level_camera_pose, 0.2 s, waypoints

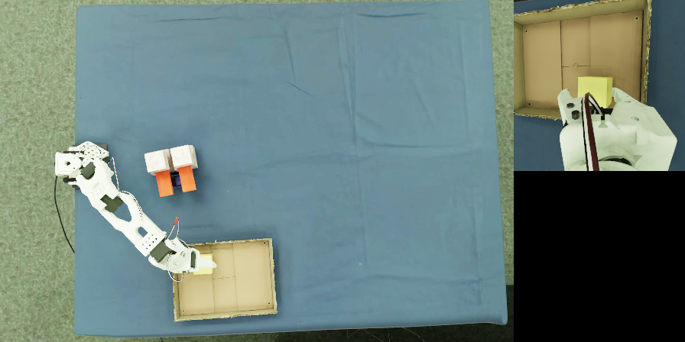R -108 1057 -128, 28 92 -28, -96 27 -8, 52. Camera 1113, 2 100 8, 100 -2 0
R473764218528592472404527492052

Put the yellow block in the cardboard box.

R470758220529591471404528492052
